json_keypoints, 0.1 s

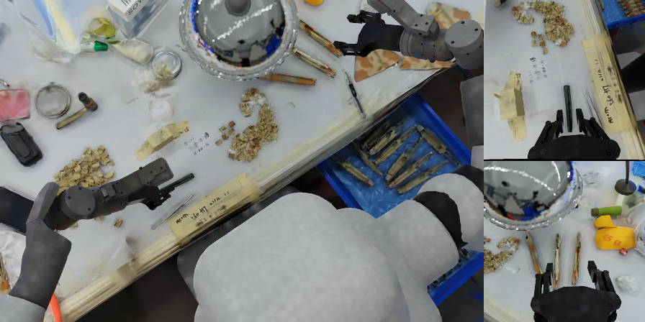R 362 -400 160, 71 35 -62, 47 -88 4, 58. L 318 87 51, -8 -62 -78, -99 12 0, 22. Camera 107 29 1121, 15 -10 -98, -55 -83 0
{"right": {"points": [277.3, -441.8, 234.2, 343.6, -365.6, 158.6, 380.2, -434.0, 161.6]}, "left": {"points": [327.3, 161.4, 144.4, 297.5, 89.7, 50.5, 339.1, 84.5, 50.6]}}

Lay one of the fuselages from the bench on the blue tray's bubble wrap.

{"right": {"points": [278.6, -421.5, 215.2, 340.6, -348.2, 135.2, 377.6, -406.8, 140.3]}, "left": {"points": [329.3, 177.1, 156.7, 298.9, 105.2, 63.0, 341.4, 99.9, 63.1]}}
